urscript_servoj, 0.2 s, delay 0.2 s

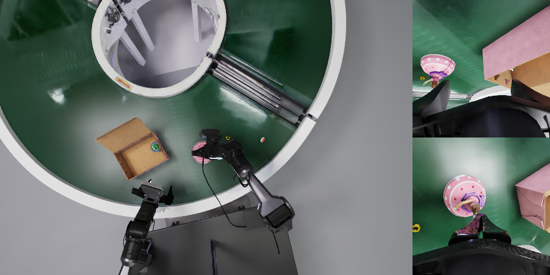R joints 22 111 -87 25 61 21, 370 -81 109, 9 40 -91, 16 90 41, 0. L joints -28 74 -51 -4 38 4, 280 128 156, 58 -29 -76, 50 87 4, 80. Camera 380 -85 1189, 4 -2 -100, -26 -97 1
servoj([0.3926, 1.9307, -1.5112, 0.4371, 1.0692, 0.3583]) # right
rq_move(255) # right
servoj([-0.4944, 1.2964, -0.8971, -0.0745, 0.6633, 0.0751]) # left
rq_move(14) # left

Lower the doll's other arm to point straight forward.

servoj([0.3455, 1.9287, -1.4505, 0.4712, 1.0769, 0.2496]) # right
rq_move(15) # left
